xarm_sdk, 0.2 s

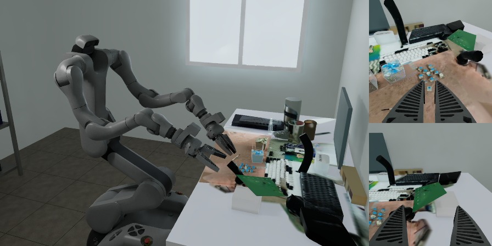R 517 -226 143, 90 0 -44, 0 -100 -1, 119. L 511 47 74, 72 -30 -63, -39 -92 0, 25. Base. Camera 816 -1522 809, -32 88 -34, 94 34 0
right.set_servo_cartesian([517.2, -226.4, 142.6, -178.4, -64.2, -1.5])
right.set_gripper_position(842)
left.set_servo_cartesian([511.2, 47.2, 74.0, -179.8, -51.2, -23.0])
left.set_gripper_position(176)
base.move(0.0, 0.0, 0.0)

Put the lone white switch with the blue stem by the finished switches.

right.set_servo_cartesian([517.1, -226.4, 142.3, -178.3, -64.2, -1.5])
left.set_servo_cartesian([510.9, 48.1, 73.4, -179.8, -51.2, -22.9])
left.set_gripper_position(182)
base.move(-0.1, 0.2, 0.0)
